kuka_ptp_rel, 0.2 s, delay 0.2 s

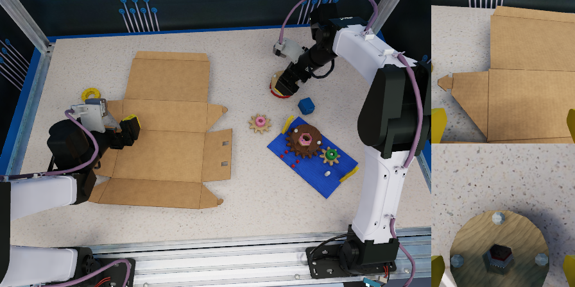R joints 0 132 110 -52 -19 -48, 508 -232 52, 25 33 -91, 80 -60 0, 92. L joints 2 89 21 46 12 -4, 378 262 82, 90 -23 -37, -19 -97 14, 93. Camera -1 6 696, 42 -1 -91, -5 -100 -1

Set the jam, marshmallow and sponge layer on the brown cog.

R: PTP_REL {A1 -0.01, A2 0.19, A3 -1.03, A4 1.23, A5 0.00, A6 -0.01}
R: GRIP(93.0)
